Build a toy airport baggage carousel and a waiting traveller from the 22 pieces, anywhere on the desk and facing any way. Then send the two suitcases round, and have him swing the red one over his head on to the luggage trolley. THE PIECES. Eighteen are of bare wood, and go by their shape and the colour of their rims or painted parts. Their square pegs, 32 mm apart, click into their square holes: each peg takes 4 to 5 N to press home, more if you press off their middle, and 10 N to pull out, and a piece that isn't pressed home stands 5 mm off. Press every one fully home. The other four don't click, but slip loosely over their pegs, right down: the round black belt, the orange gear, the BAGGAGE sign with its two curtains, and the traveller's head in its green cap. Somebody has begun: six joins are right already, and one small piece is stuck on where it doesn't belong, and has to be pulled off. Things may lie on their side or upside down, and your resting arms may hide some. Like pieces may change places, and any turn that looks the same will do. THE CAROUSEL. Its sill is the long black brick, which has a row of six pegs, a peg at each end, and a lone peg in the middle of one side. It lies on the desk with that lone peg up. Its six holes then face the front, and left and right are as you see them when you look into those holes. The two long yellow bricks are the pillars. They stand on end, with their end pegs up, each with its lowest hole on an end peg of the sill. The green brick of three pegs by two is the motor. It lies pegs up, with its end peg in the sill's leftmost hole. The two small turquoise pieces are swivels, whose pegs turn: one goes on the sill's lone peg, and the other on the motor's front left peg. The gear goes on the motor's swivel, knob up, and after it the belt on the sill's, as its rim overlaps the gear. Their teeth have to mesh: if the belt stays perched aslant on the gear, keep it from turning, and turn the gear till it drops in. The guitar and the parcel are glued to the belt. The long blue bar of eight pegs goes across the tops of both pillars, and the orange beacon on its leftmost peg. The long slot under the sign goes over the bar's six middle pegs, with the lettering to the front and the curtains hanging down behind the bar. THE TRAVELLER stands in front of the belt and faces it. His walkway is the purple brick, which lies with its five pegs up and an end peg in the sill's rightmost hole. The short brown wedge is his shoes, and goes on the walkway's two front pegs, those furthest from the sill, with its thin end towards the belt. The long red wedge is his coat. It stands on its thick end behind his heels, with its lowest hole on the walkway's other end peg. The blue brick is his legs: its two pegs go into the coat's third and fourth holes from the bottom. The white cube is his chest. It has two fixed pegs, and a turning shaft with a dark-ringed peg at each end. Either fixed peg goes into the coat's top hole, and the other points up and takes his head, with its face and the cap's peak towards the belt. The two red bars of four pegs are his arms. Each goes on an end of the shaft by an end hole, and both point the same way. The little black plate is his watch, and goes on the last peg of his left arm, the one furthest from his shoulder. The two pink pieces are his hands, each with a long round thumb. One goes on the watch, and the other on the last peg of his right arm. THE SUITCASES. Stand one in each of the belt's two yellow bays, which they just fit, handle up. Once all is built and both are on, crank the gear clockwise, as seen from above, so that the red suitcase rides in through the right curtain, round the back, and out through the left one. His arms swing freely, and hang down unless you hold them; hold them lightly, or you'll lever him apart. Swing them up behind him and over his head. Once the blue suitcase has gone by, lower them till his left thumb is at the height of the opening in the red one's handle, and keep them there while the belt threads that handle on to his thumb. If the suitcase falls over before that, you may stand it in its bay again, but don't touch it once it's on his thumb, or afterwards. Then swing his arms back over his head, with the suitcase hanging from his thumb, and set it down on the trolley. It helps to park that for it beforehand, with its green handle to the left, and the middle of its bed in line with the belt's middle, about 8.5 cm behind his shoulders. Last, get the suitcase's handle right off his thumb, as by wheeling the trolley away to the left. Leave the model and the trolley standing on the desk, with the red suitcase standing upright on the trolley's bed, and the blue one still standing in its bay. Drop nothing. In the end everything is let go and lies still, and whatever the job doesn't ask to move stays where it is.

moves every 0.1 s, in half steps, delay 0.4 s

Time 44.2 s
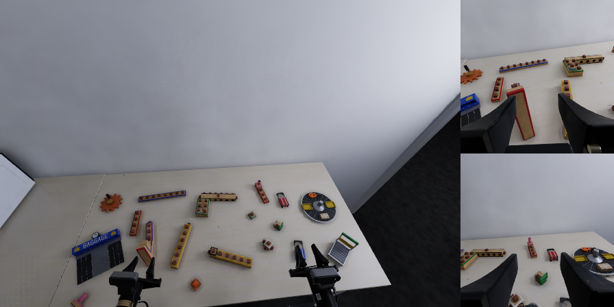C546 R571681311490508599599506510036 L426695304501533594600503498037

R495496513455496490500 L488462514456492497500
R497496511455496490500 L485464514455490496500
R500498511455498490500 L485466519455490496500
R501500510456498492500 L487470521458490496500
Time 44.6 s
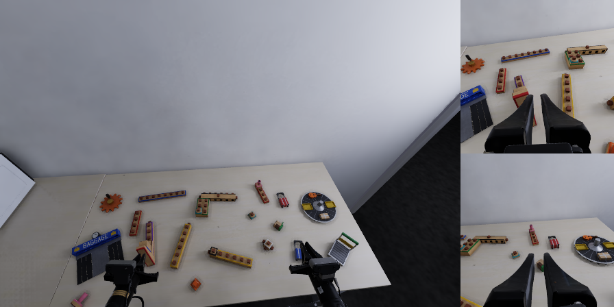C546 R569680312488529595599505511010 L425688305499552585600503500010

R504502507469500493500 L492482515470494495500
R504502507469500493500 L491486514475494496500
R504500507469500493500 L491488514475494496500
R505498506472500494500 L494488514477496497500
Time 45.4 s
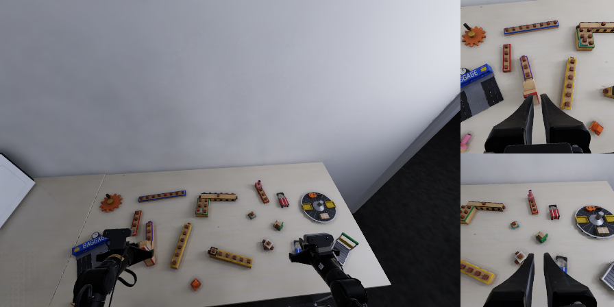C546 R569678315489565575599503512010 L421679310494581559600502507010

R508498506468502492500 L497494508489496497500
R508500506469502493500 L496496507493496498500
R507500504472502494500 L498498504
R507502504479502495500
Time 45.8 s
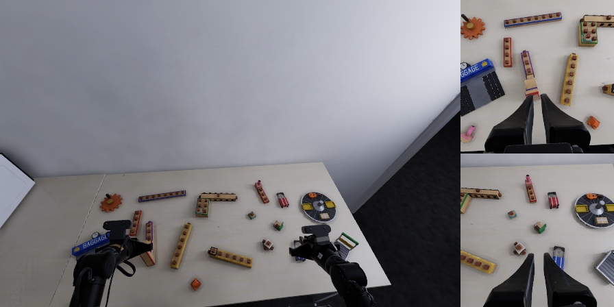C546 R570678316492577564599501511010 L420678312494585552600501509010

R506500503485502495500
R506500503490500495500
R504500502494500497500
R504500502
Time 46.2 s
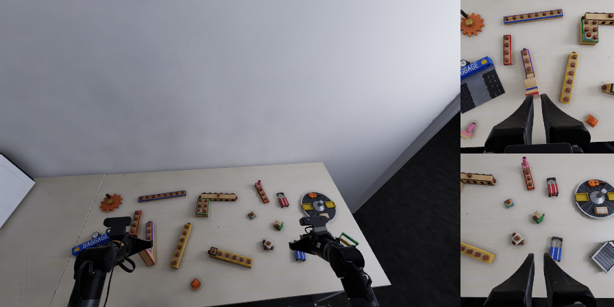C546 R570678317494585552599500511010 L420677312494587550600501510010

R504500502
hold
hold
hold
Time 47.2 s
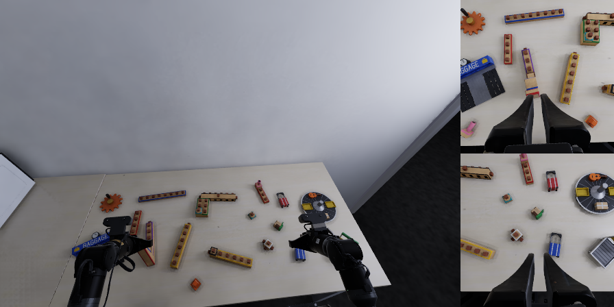C546 R570678317495587548599500511010 L420677313494587549599501511010

R505506514503502497536
R506510527506502495536
R510520554512500489522
R509528574517496484500
R504522557513496488500
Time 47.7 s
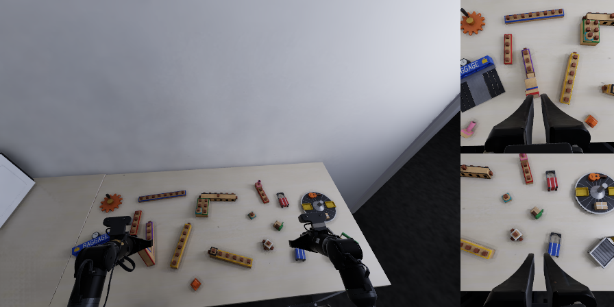C546 R571678317496588548599499511024 L420677313494587549599501511010

R495524559516494488500
R490530568517490486500
R488532575522488485500
R477534577524482485500
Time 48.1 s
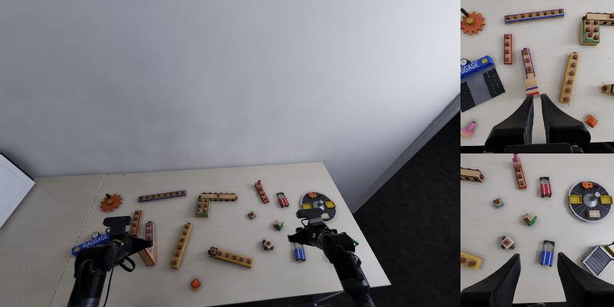C546 R573682326502586552599490511046 L420677313494587549599501511010

R467538575524476485500
R464530564522476488500
R454532559521474491500
R446534556521470491500
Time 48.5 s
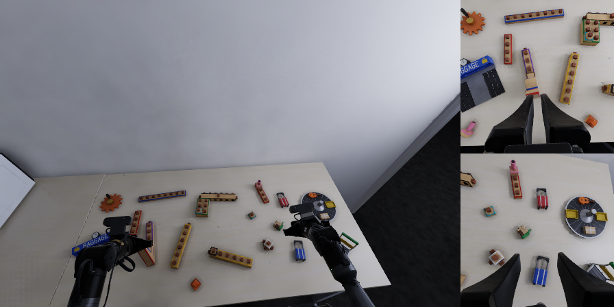C546 R572687337507581559597480516046 L420677313494587549599501511010

R451528544519474493500
R440530532517472498500
R430536525514468500500
R433532516511470503500
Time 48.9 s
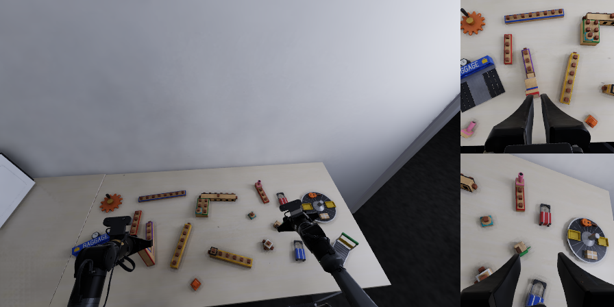C546 R567694347504574567592470527046 L420677313494587549599501511010

R428534508507466504500
R421538498505464506500
R427536495503466506500
R423538488503466509500
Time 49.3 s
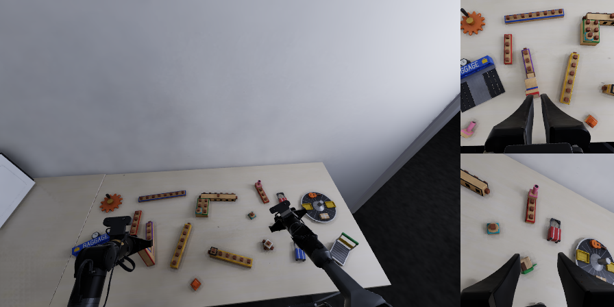C546 R559699352495569572585465539046 L420677313494587549599501511010

R420538482503464509500
R424534481503468509500
R424534475501466510500
R422536469502464511500
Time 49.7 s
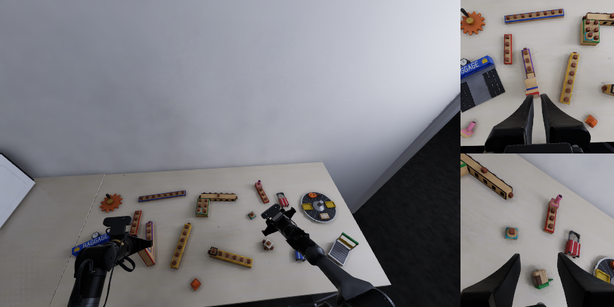C546 R549706352482568571578466552046 L420677313494587549599501511010

R427532467501466513500
R428532458498468513500
R426532451495468515500
R434530450494470514500
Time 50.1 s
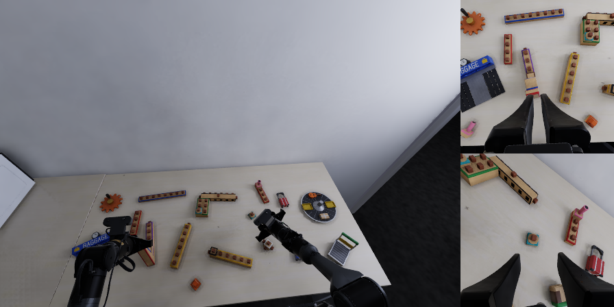C546 R538712350467567567568468566046 L420677313494587549599501511010

R435530443490470515500
R435528434488468517500
R442526436487472515500
R444524429485470517500
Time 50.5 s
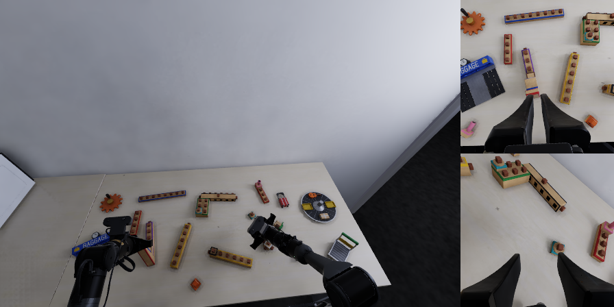C546 R528718344453566559557472577046 L420677313494587549599501511010

R444524423484470518500
R450522426485474517500
R453518426484474515500
R460514434484478515500
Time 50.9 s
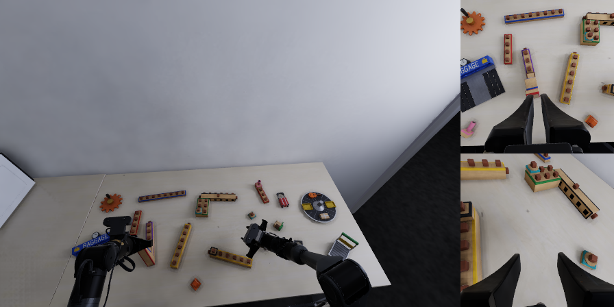C546 R520723336441566547546480586046 L420677313494587549599501511010

R462512437485478514500
R473508451488484511500
R476506460490488510500
R477506464491490508500
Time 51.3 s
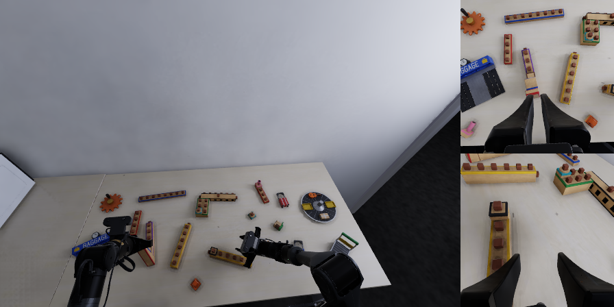C546 R513726326431565533535490593046 L420677313494587549599501511010

R477508464491492508500
R478506468493492510500
R482502473494494508500
R484502483496498507500
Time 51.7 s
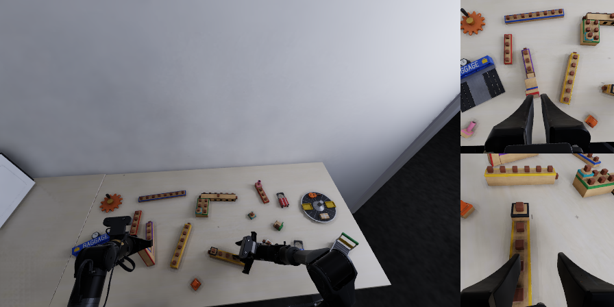C546 R509728321427564525528495596046 L420677313494587549599501511010

R482504490497500506500
R482506492
R482502495
R484496498500500506500
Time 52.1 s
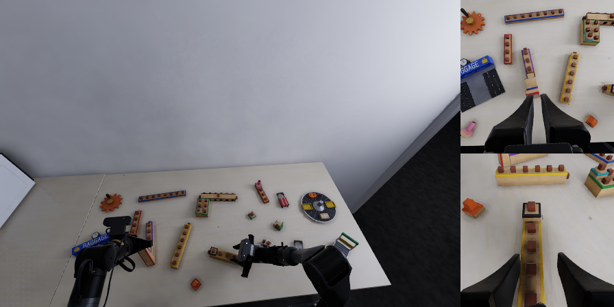C546 R507730318425563520524498597046 L420677313494587549599501511010

R487492498500500506500
R489490497500500506500
R489490497498500507500
R490490495498500507500
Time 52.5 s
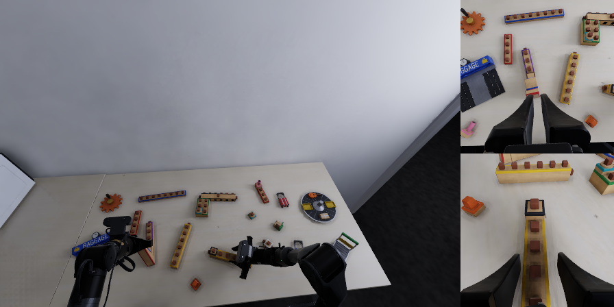C546 R506732317425564520524499597046 L420677313494587549599501511010

R490490495498502507500
R490490495
R490490495
R493492496
R492492494
R492492494
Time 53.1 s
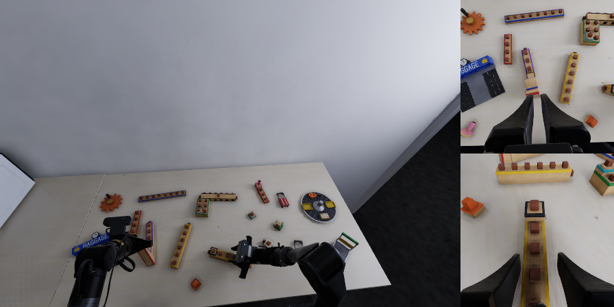C546 R505732317425563520525499597046 L420677313494587549599501511010

R492492494
R492492494
R492492494
R492492494
R495492494
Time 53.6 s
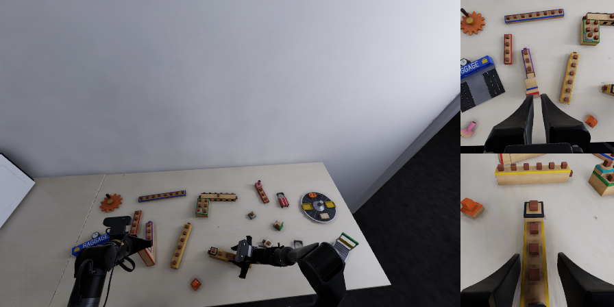C546 R505732317425563520525499597046 L420677313494587549599501511010

R497496497
hold
hold
hold
hold
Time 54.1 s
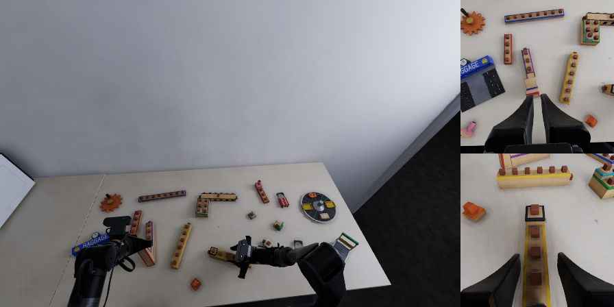C546 R504731317424561520525499597046 L420677313494587549599501511010

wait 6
R487508501
R476516504
R473518506
R474516511
R476512512
R477510511
R479510509
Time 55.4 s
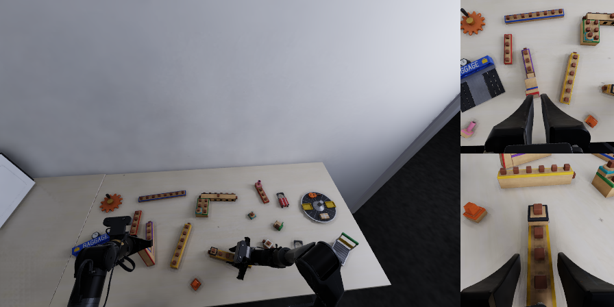C546 R502733316424562519525501597046 L420677313494587549599501511010

R484508507
R486508508
R484508509
R486506508
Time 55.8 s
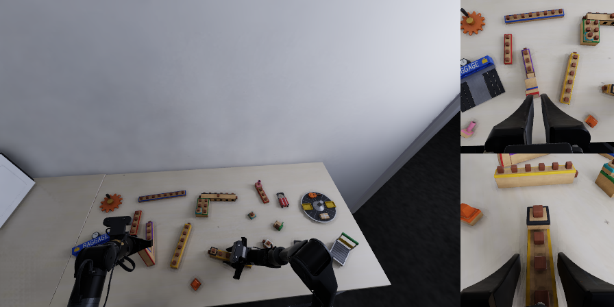C546 R499735317424562519525501597046 L420677313494587549599501511010

R490504507
R493504504
R494504503
R497506503
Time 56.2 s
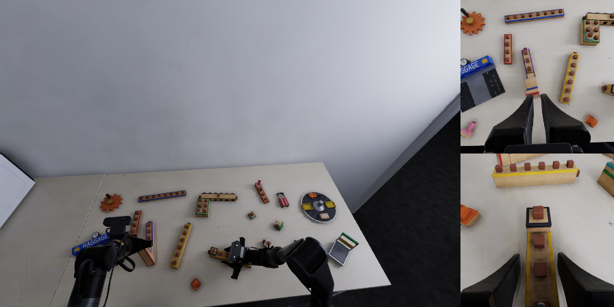C546 R497736318423561520526501597046 L420677313494587549599501511010

R497506503500498500472
R497504503500498500472
R497506503499498499485
R497506500499498499487
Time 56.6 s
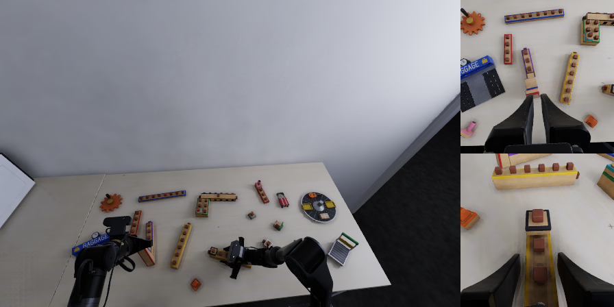C546 R497736318423561520526501597046 L420677313494587549599501511010

R497506503500498497487
R499506501500498497487
R499506501
R499506501
